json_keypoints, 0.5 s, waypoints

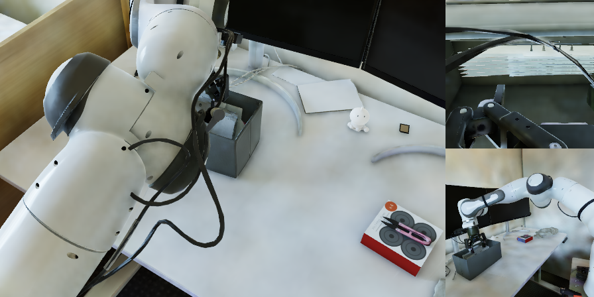R 694 47 111, -23 1 -97, -7 -100 1, 88. Camera -72 -336 915, 62 25 -74, 38 -93 0
{"arm": {"points": [722.2, 45.5, 227.5, 698.0, 100.6, 110.5, 690.2, -7.3, 111.3]}}

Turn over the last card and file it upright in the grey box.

{"arm": {"points": [695.2, 52.6, 254.6, 685.2, 108.2, 135.7, 667.9, 1.4, 136.4]}}
